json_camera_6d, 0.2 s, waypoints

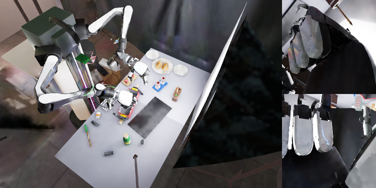R -94 50 1233, 18 -5 98, -96 -24 16, 92, tips 27 130 74, 29 8 81, 22 74 4, 40 70 -7, 51 71 -24. L -20 -94 1347, -21 96 18, 95 24 -22, 92, tips 28 -126 86, 30 -7 90, 20 -70 21, 33 -71 6, 48 -69 -7. Camera 1161, 0 -56 -83
{"right": {"position": [-0.094, 0.050, 1.233], "rotation": [-0.229, 0.970, 0.086, -0.957, -0.240, 0.162], "gripper": 0.092, "thumb": [0.027, 0.130, 0.074], "index": [0.029, 0.008, 0.081], "middle": [0.022, 0.074, 0.004], "ring": [0.040, 0.070, -0.007], "little": [0.051, 0.071, -0.024]}, "left": {"position": [-0.020, -0.094, 1.347], "rotation": [0.254, -0.124, 0.959, 0.945, 0.242, -0.219], "gripper": 0.092, "thumb": [0.028, -0.126, 0.086], "index": [0.030, -0.007, 0.090], "middle": [0.020, -0.070, 0.021], "ring": [0.033, -0.071, 0.006], "little": [0.048, -0.069, -0.007]}}

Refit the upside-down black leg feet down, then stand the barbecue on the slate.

{"right": {"position": [-0.096, 0.045, 1.193], "rotation": [-0.158, 0.986, 0.050, -0.974, -0.164, 0.156], "gripper": 0.098, "thumb": [0.027, 0.130, 0.074], "index": [0.029, 0.009, 0.081], "middle": [0.022, 0.074, 0.004], "ring": [0.040, 0.070, -0.007], "little": [0.051, 0.071, -0.024]}, "left": {"position": [-0.034, -0.067, 1.319], "rotation": [0.265, -0.153, 0.952, 0.943, 0.247, -0.222], "gripper": 0.098, "thumb": [0.028, -0.126, 0.086], "index": [0.030, -0.008, 0.090], "middle": [0.020, -0.070, 0.021], "ring": [0.033, -0.071, 0.006], "little": [0.048, -0.069, -0.007]}}
